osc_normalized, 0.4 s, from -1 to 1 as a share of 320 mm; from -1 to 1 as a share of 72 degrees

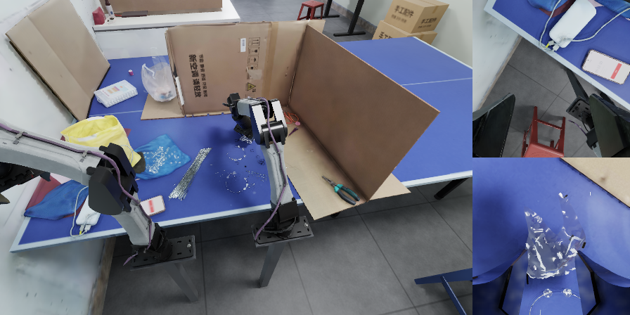R 493 -189 33, 35 -44 -83, -78 -63 0, 54. L 97 476 330, 45 31 -84, 57 -82 1, 87. Camera -306 14 793, 66 -12 -75, -18 -98 0

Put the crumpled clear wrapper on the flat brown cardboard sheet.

[-0.004, 0.000, 0.004, 0.001, 0.002, -0.001, -0.18, 0.000, 0.000, 0.000, 0.000, 0.000, 0.000, -1.00]
